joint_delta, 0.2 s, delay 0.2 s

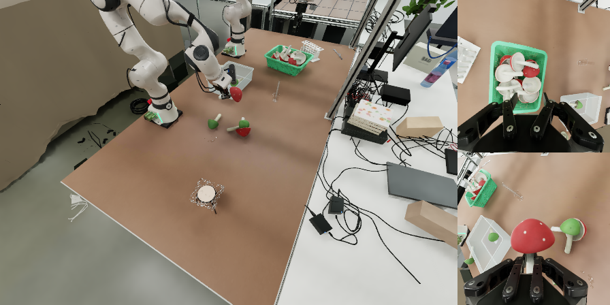R joints 9 -19 3 -156 45 138 -51, 392 -362 214, 7 48 -88, 51 -77 -38, 19. L joints -25 -5 25 -123 -16 117 10, 517 471 296, 1 -27 -96, -5 -96 27, 65. Camera 851 -1144 874, -31 51 -80, 87 48 -2

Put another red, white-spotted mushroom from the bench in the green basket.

R499534566579436405739481 L486397447402535567458501
